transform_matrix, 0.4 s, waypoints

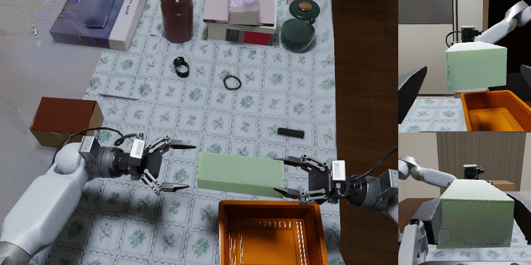R 451 -99 265, 0 99 17, 100 0 0, 66. L 452 87 249, 0 -98 20, -100 0 0, 98. Camera 92 20 1015, 50 7 -86, 14 -99 0
right matrix: -0.001 1.000 0.001 0.451 -0.172 -0.001 0.985 -0.099 0.985 0.000 0.172 0.265; gripper: 0.066
left matrix: 0.002 -1.000 -0.004 0.452 0.200 0.004 -0.980 0.087 0.980 0.001 0.200 0.249; gripper: 0.098

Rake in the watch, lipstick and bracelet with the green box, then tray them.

right matrix: 0.000 1.000 0.002 0.451 -0.170 -0.002 0.985 -0.099 0.985 0.000 0.170 0.265; gripper: 0.029
left matrix: 0.002 -1.000 -0.008 0.450 0.203 0.008 -0.979 0.043 0.979 0.000 0.203 0.248
